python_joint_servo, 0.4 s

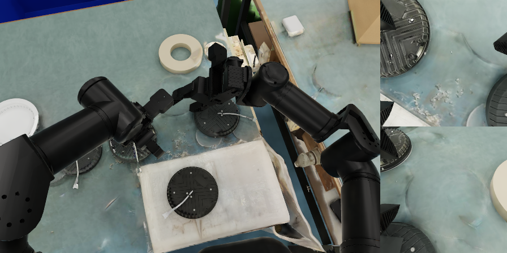R joints 111 -149 -119 -77 -161 35 -63, 550 -14 60, 18 56 -81, -24 -77 -59, 62. L joints 53 158 47 -95 112 56 -8, 463 112 26, 6 -10 -99, -86 -52 0, 94. Camera 155 54 889, 36 -9 -93, -23 -97 0
right.servo_j([1.937, -2.607, -2.075, -1.338, -2.818, 0.605, -1.106])
right.gripper.move(0.062)
left.servo_j([0.926, 2.764, 0.825, -1.653, 1.951, 0.970, -0.135])
left.gripper.move(0.094)

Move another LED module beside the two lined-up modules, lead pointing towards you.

right.servo_j([1.966, -2.585, -2.133, -1.305, -2.807, 0.670, -1.124])
right.gripper.move(0.061)
left.servo_j([0.946, 2.832, 0.848, -1.605, 2.068, 0.975, -0.051])
